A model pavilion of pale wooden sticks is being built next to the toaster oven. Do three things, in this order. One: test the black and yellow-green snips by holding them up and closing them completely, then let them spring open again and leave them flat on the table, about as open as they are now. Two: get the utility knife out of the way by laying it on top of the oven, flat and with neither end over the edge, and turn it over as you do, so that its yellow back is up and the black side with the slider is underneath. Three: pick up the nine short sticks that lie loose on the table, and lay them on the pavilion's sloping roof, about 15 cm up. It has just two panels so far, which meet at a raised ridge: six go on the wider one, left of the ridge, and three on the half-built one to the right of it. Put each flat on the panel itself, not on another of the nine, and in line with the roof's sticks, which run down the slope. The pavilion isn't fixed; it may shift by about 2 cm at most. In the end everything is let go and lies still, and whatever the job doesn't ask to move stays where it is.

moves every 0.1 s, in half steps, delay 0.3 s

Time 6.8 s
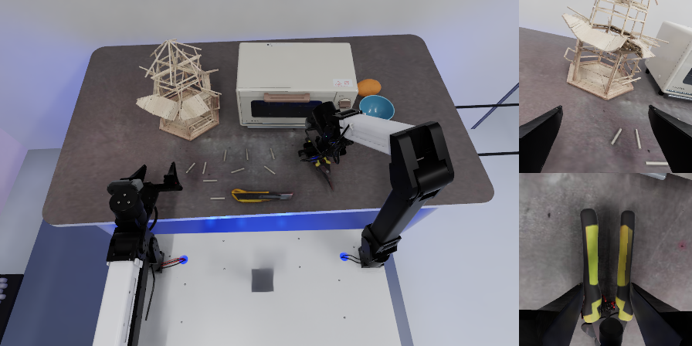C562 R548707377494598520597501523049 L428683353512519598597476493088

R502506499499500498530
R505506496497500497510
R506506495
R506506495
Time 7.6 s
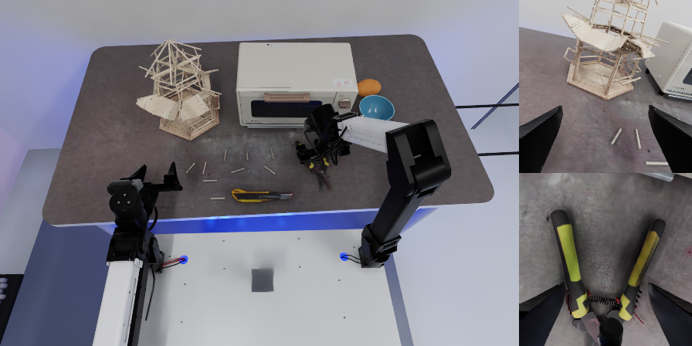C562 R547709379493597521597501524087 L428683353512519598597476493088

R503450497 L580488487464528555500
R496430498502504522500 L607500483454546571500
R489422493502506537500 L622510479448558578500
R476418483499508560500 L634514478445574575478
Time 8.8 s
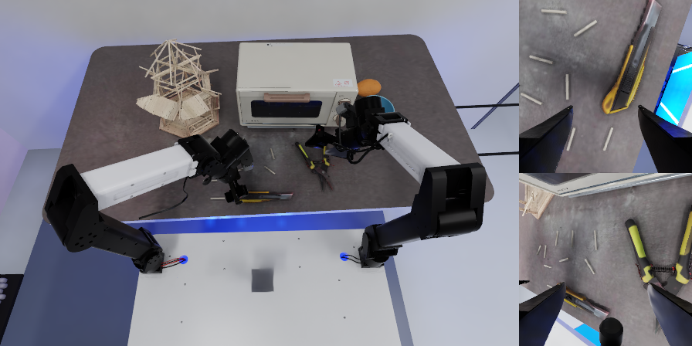C562 R540683369433571521574567509087 L484691345526595516527509404066

R489484496502498512500 L509500498496510498500
R493488498503498507500 L507494499
R494488499502498506500 L507494499
R494488499502498506500 L507494499
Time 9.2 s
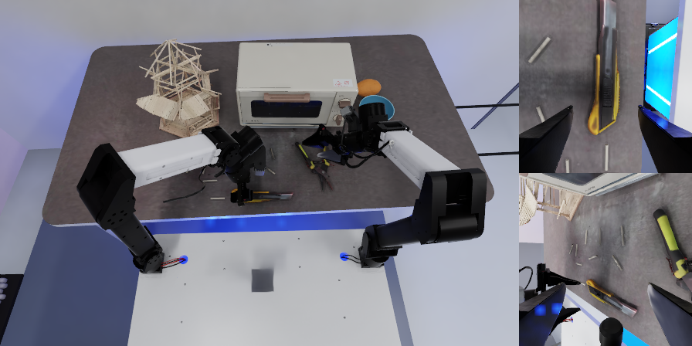C562 R537680367421558520560580505087 L490696343525597499503498400066

R493488498502496506500 L507494499
R496492498 L506496501
R497494500
hold
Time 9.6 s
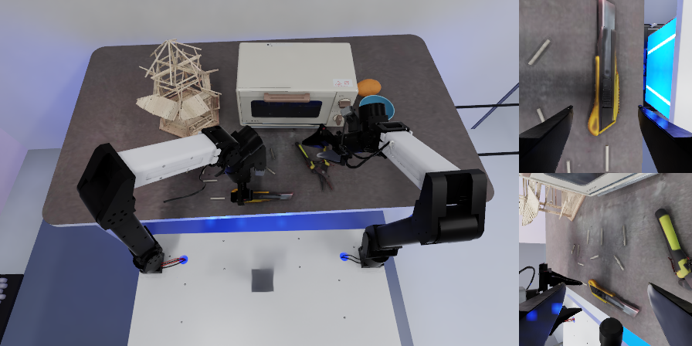C562 R537679367420557520559581505087 L490696343525597498502498400066

hold
hold
hold
hold
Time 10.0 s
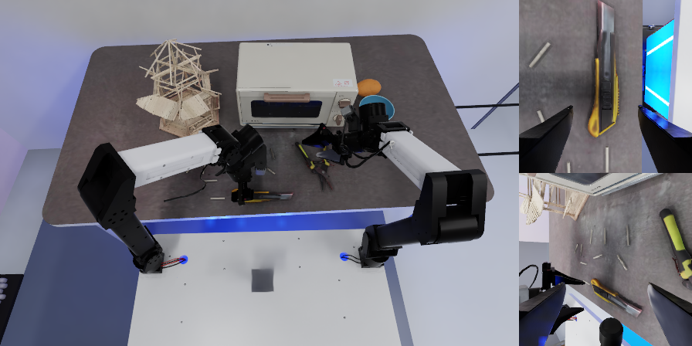C562 R536678367419556520558581506087 L491696343526597498501497400066

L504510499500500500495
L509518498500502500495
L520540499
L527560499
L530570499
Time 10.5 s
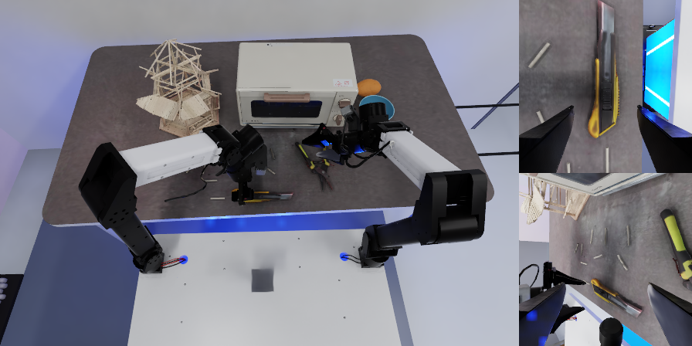C562 R536678367419556520558581507087 L491696343526597498501497400063

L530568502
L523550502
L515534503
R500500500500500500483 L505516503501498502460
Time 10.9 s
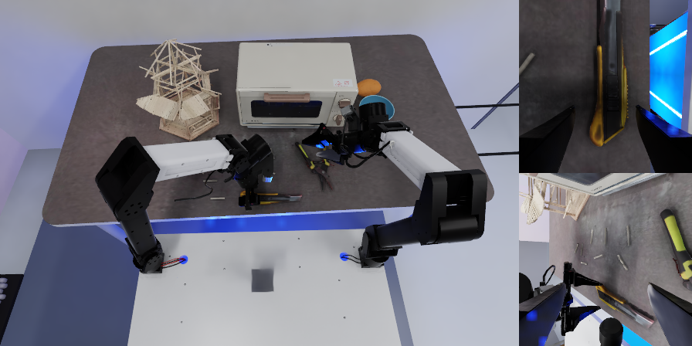C562 R536678367419556520558581507087 L496707343525597496499496400062

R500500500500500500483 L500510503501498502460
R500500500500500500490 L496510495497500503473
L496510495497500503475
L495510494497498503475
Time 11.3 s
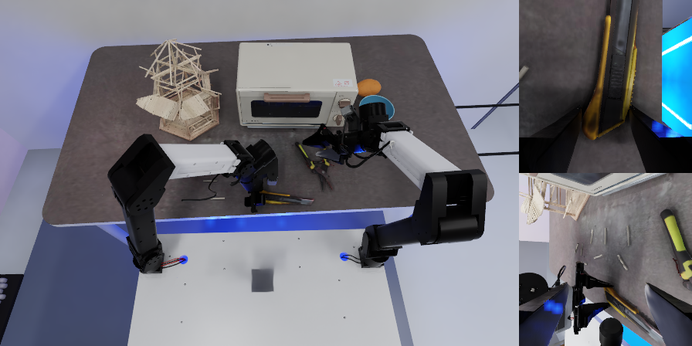C562 R536678367419556520558581507076 L499712344527596498500498400048

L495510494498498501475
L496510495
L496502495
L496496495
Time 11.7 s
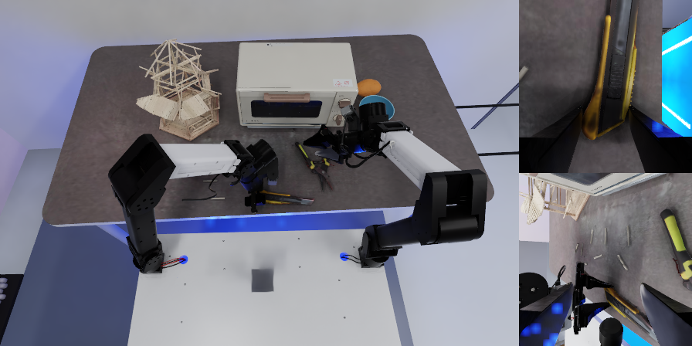C562 R536678367419556520558581507071 L499712344527596498500498400047

R497498500 L495476497
R497494500500502503500 L495458497
R492486499500504510500 L498432501502494499490
R486478499499504514500 L505416509505488493490
R478472495498506520500 L499412514506466485490
